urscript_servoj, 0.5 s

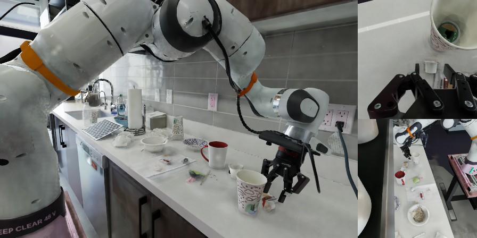R joints -16 49 -5 -76 0 102 -8, 583 -219 53, -41 8 -91, 21 98 -1, 51. Camera 15 -427 396, 63 75 -21, 77 -64 3
servoj([-0.2738, 0.8636, -0.0866, -1.3342, -0.0011, 1.7879, -0.1363])
rq_move(108)

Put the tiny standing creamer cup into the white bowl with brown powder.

servoj([-0.2850, 0.8851, -0.0800, -1.3781, 0.0239, 1.8567, -0.1006])
